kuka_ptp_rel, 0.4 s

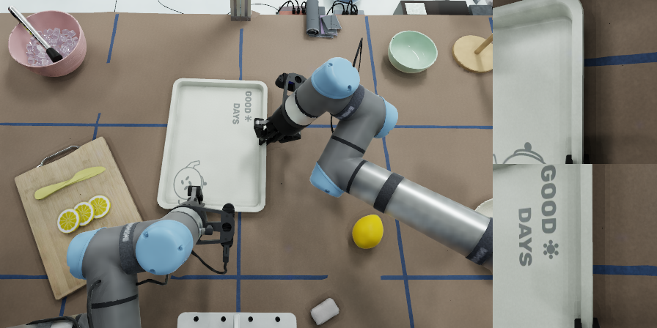R joints 39 -46 63 -44 124 75, 543 -70 22, 0 39 -92, -5 -92 -39, 12. L joints -14 -120 -98 -103 -76 13, 360 92 23, 39 -5 -92, -92 4 -40, 11. Camera 194 -16 794, 34 -1 -94, 0 -100 1

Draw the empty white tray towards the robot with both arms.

R: PTP_REL {A1 0.08, A2 0.16, A3 -0.26, A4 -0.07, A5 0.41, A6 -0.65}
R: GRIP(0.0)
L: PTP_REL {A1 0.16, A2 -0.06, A3 0.10, A4 -0.01, A5 0.25, A6 -0.77}
L: GRIP(0.0)
